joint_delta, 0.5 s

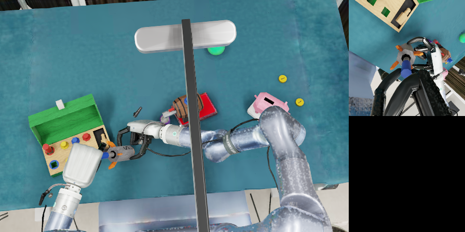R joints 73 -103 12 -71 -68 24 33, 311 139 71, -61 71 -35, 78 61 -13, 44, tips -12 90 124, -24 126 146, -25 78 85, -39 80 71, -56 81 63. L joints -7 -80 3 -109 103 81 50, 281 204 162, 25 -57 -79, 75 -39 53, 17, tips 29 95 117, 53 114 139, 40 78 77, 54 79 64, 69 81 54. Camera -60 29 1331, 35 -3 -94, -9 -100 0

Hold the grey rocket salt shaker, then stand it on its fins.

R500501500500500500500456t500500500i500499500m500500500 L495472494520491494507483t500500500i500500500m500500500
